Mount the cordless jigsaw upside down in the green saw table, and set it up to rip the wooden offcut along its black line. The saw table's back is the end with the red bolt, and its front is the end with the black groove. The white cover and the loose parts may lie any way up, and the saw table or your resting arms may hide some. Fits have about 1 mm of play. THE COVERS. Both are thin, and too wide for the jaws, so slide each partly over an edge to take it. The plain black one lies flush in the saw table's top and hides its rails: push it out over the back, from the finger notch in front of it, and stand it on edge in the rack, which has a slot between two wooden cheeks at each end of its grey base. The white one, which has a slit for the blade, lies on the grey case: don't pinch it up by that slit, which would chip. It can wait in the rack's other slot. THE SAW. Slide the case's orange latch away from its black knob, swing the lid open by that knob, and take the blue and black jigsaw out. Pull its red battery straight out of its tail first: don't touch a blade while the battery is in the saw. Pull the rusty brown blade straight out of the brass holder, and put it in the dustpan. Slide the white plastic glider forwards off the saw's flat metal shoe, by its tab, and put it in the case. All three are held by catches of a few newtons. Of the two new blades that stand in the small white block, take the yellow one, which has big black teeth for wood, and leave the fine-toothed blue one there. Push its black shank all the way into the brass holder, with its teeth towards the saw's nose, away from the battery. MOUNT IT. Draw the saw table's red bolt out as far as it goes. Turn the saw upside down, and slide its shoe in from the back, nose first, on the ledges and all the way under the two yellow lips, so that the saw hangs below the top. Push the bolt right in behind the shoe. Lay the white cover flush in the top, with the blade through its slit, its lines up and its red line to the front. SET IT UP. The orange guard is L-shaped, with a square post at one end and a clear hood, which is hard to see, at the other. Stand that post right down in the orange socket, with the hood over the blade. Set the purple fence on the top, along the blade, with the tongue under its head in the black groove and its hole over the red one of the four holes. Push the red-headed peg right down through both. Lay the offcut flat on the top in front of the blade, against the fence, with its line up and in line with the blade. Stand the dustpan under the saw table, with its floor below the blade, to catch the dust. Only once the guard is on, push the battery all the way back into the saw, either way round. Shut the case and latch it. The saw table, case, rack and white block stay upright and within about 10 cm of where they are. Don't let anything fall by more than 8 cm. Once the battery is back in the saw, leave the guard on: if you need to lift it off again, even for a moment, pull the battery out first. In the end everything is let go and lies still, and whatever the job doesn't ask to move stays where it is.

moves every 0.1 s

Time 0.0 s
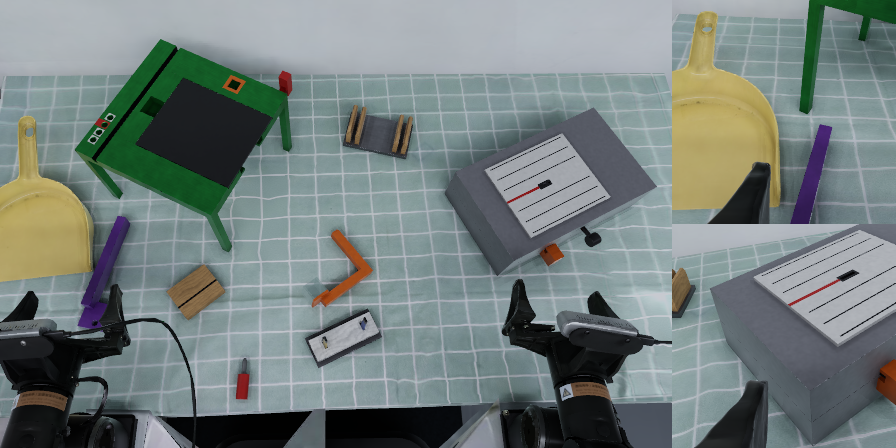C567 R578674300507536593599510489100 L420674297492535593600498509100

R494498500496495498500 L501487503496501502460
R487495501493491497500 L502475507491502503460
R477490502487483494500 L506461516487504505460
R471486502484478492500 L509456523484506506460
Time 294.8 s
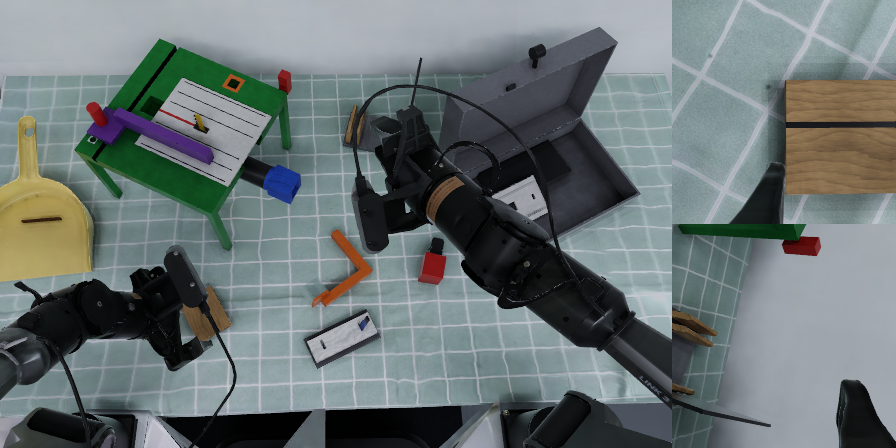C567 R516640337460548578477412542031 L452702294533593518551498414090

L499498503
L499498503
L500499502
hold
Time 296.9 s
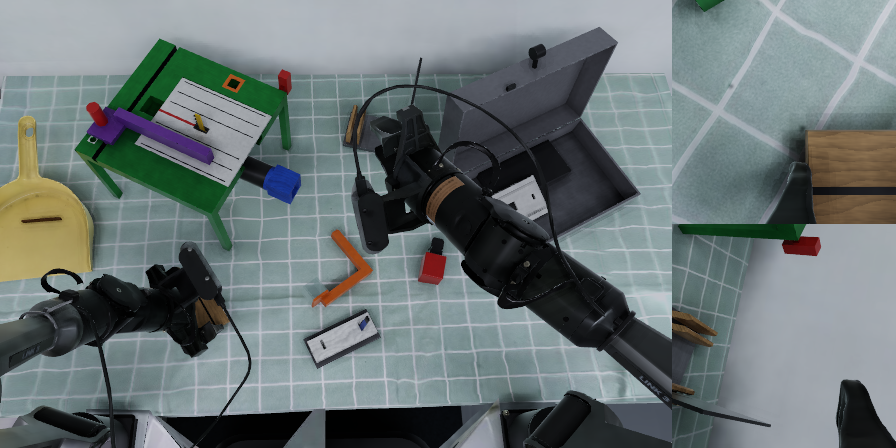C567 R516640337460548578477412542031 L455711299533592522554501416071

L501502496498501500460
L500502496499501500460
L500502497
L501502497
L500502497
L500502497
L501502497
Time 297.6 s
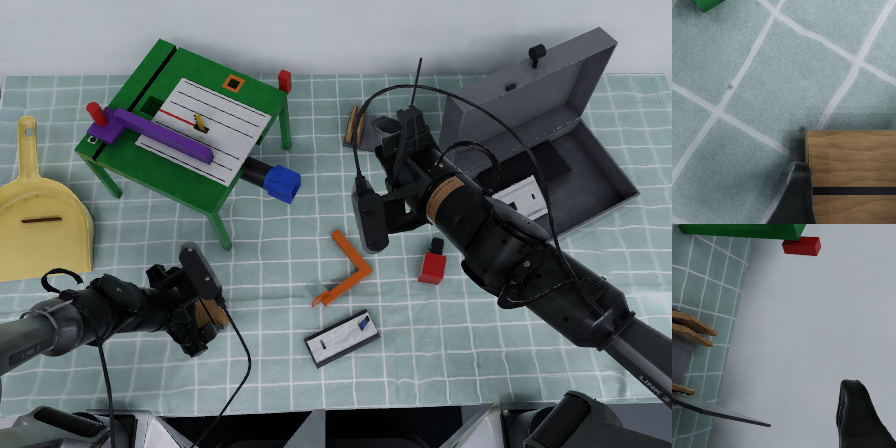C567 R516640337460548578477412542031 L455711299533592522554501416071

L500502497
L500502497
L500501497
L500501497
L500502497
L500502497
L500502497
L500502497
R502514503496502496500 L500490497
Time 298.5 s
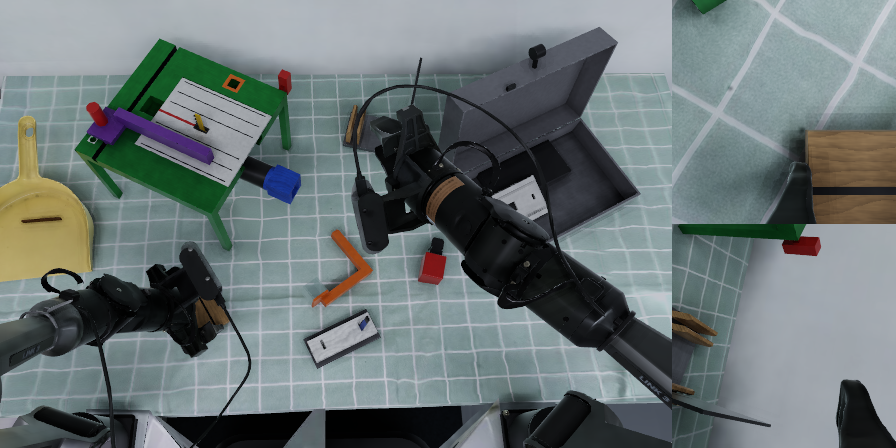C567 R516640337460548578476412542031 L455711299533592522554501416071

R504528507492503492500 L500479497
R506552506484504485500 L502466497498499499490
R508568503477504480500 L505455502
R507579492471501478500 L509440500500496497490
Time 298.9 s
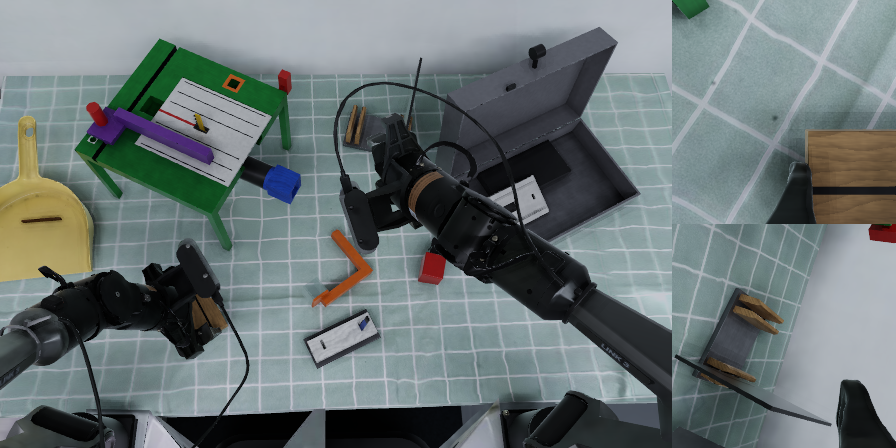C567 R517657339472567569465426558031 L456703296533593517553496415071

R507583483467499478500 L512430495499494496490
R503581470464495480500 L504422497499489496490
R500578462461492482500 L496418501499486497490
R496570453460489487500 L490424522503486494490
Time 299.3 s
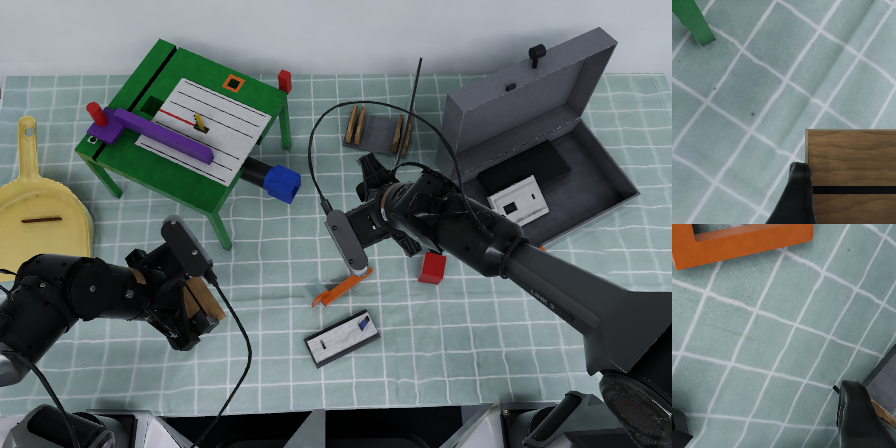C567 R518683330488593536449463578031 L457680295534593515561491421071

R493564447458488490500 L488430539507488491490
R491549451464489494500 L484437554512491489490
R491536457470490497500 L483441559515494487490
R494519473482493499500 L477446560516495489490
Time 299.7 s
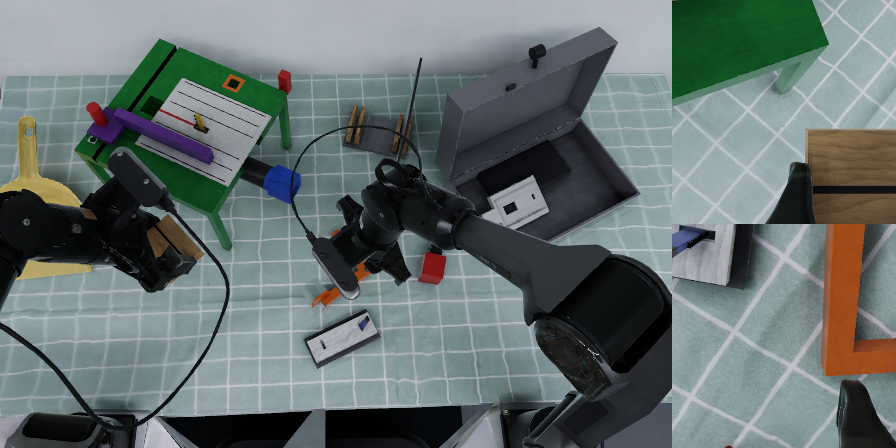C567 R515699316493600498439497579031 L451662312540587527569491428071

R498508485491496500500 L471448560517495491490
R500501494496498500500 L470459565512492496490
R501500496 L470469569507490499490
R502500496 L479488573499486503490
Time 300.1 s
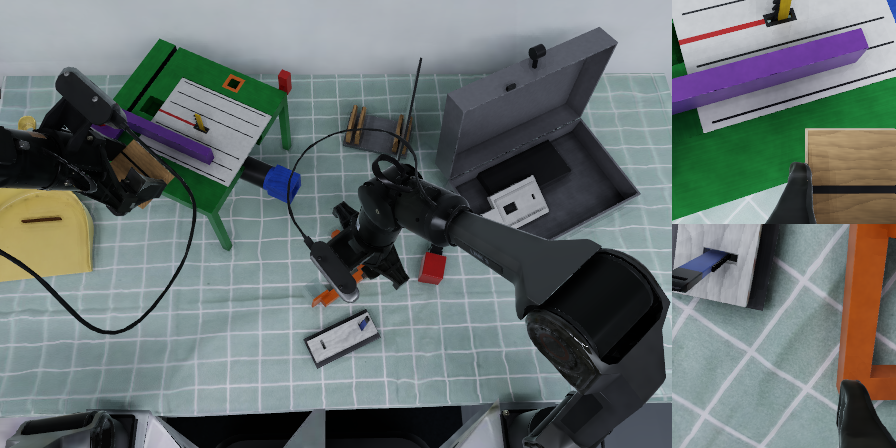C567 R514700314492600494437500578031 L442653333541583537574494433071

R502501496 L487502574494483506490
R502501497 L495514573492481508490
R502501498 L502519572494480509490
R501501498 L504517561498483508490
